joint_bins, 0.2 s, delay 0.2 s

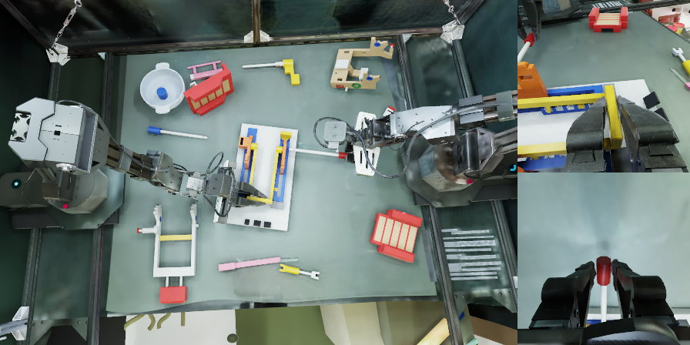R joints -10 -15 56 -3 34 4, 45 -221 43, 6 24 -97, -98 19 -1, 16. L joints -3 24 51 10 -60 -2, -61 10 49, -21 -94 -26, -98 22 0, 10. Camera -204 20 861, 26 -1 -97, -6 -100 -1

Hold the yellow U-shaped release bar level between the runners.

128 130 125 128 128 127 0 128 128 128 128 128 128 0
